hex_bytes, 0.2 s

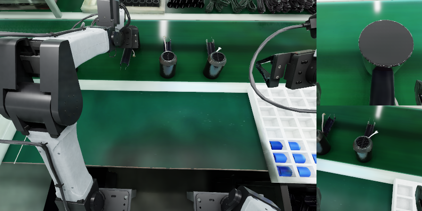R 283 289 259, -14 61 78, 98 0 18, 98. L -156 452 538, -3 64 76, 100 4 0, 97. Camera 571, -1 89 45, 100 1 0

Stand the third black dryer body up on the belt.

80080080080080080000481284581A7A77D582A00C
